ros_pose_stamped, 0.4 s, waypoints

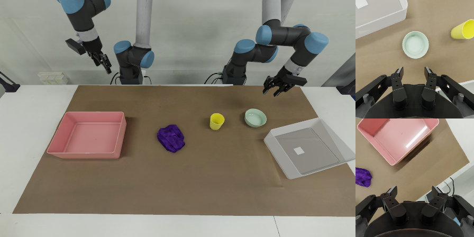R 336 -411 301, -1 -1 -100, -66 -76 1, 85. L 401 449 184, 0 -14 -99, -15 -98 14, 52. Camera 979 -61 798, -56 1 -83, 2 100 0
right_pose: {position: {x: 0.3359, y: -0.4107, z: 0.3012}, orientation: {x: 0.937, y: -0.350, z: -0.002, w: 0.004}}
right_gripper: {position: 0.0849}
left_pose: {position: {x: 0.4015, y: 0.4486, z: 0.1845}, orientation: {x: 0.994, y: -0.077, z: 0.007, w: 0.072}}
left_gripper: {position: 0.0525}

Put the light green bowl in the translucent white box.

left_pose: {position: {x: 0.4496, y: 0.4798, z: 0.1040}, orientation: {x: 0.986, y: 0.117, z: 0.013, w: 0.115}}
left_gripper: {position: 0.0317}
